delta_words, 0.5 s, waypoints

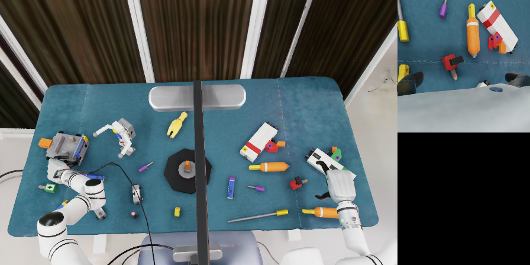R 416 1078 415, -45 78 43, 2 -48 88, 106, tips -15 67 144, -23 161 147, -24 69 86, -40 74 74, -55 78 62. L -511 1166 541, 20 64 74, -98 6 21, 33, tips -12 93 123, 3 124 150, 10 72 83, 28 75 80, 45 79 71. Camera 1238, -1 87 49, 100 1 0

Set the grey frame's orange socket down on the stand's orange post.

R close 1 L right 6 down 11 away 13 tipaway 0 close 3t500500500i500500500
